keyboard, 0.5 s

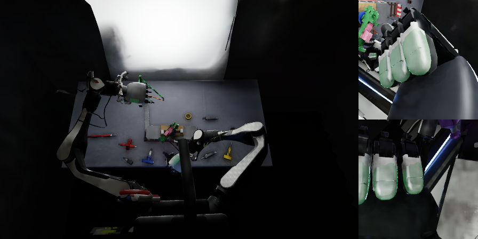R 0 1191 344, 0 100 -1, 63 0 77, 33, tips 30 95 69, 35 40 76, 15 70 -3, 30 67 -19, 44 66 -31. L -170 919 576, 10 96 28, 100 -9 -4, 85, tips 3 -131 86, 3 -22 91, 16 -80 19, 36 -79 13, 54 -79 7. Camera 1203, 2 89 46, 100 -2 0

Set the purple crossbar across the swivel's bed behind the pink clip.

R> w1 x33 thumb 1 -10 -3 index 0 8 -3 L> z4
